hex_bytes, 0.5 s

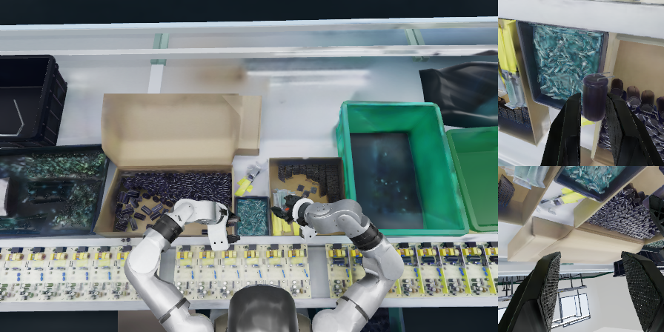R 77 808 236, -50 76 42, -76 -16 -63, 45. L -62 897 209, 32 94 11, -94 33 -5, 17. Camera 1006, -1 92 39, 100 1 0

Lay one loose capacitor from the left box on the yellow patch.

965AAA68C82A9564467048FA5FE885B648ADB16DAF
